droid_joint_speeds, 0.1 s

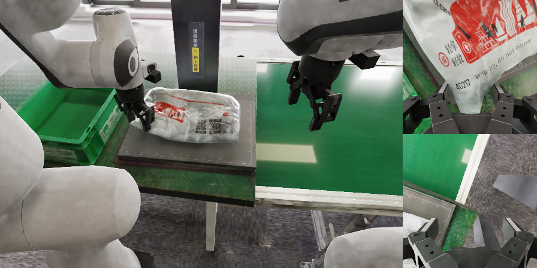R joints 12 -36 6 -153 4 118 35, 331 -139 284, 0 0 -100, -91 -42 0, 85. L joints 14 -10 -8 -157 -3 147 -12, 388 296 132, 0 0 -100, -41 -91 0, 54. Camera -134 1 671, 68 13 -72, 18 -98 -1

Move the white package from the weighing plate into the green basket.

[0.00, 0.00, 0.00, 0.00, 0.00, 0.00, 0.00, 0.00, 0.00, -0.23, 0.01, 0.06, -0.03, -0.29, 0.02, 0.83]
